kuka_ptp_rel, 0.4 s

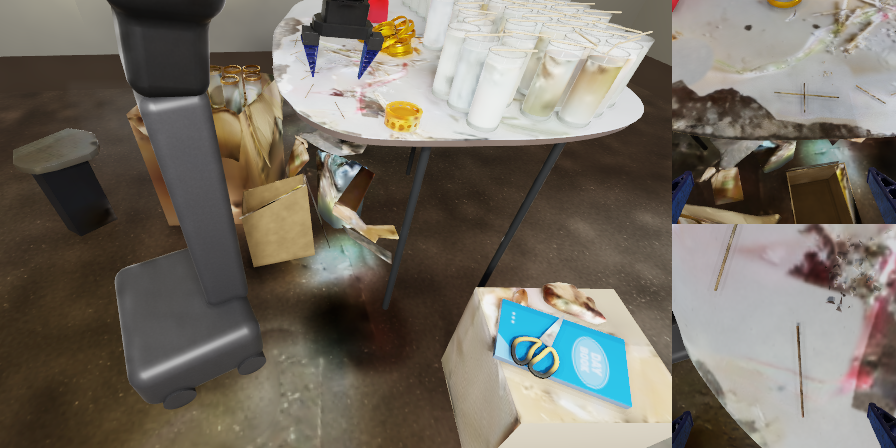R joints -90 -79 76 -129 79 -72 86, 274 -165 86, -4 20 -98, 96 -27 -9, 103. L joints 66 50 70 -131 125 53 137, 238 416 197, 74 -31 -60, -39 -92 -1, 103. Camera -124 -853 387, 38 62 -69, 87 -48 5

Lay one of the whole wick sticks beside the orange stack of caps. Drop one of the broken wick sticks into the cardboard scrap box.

R: PTP_REL {A1 -8.35, A2 0.13, A3 7.60, A4 -2.29, A5 2.31, A6 -0.19, A7 3.40}
